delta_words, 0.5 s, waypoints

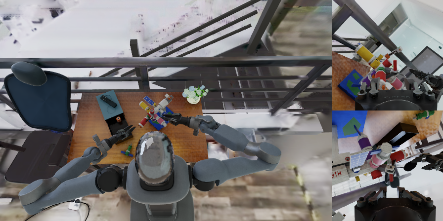R -23 1125 570, -93 21 32, -37 -34 -87, 22. L -220 1165 513, 77 5 63, 48 -70 -52, 55. Camera 1370, 0 88 48, 100 0 0

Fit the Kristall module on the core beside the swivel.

R up 1 tipaway 0 open 1 L right 7 down 38 away 5 tipaway 3 ccw 4 tipright 3 open 1
